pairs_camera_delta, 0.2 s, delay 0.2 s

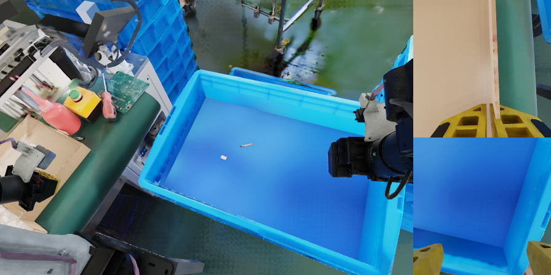R 285 50 455, 19 22 96, 98 3 -20, 69. L -380 112 619, 36 2 93, 87 37 -34, 2. Camera 744, -16 -46 -87

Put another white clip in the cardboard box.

R: rotation rx=+0.0 ry=+0.1 rz=+0.1 grip=+1 | L: position x=+7 y=+9 z=+12 rotation rx=-0.2 ry=+0.5 rz=-0.2 grip=-1
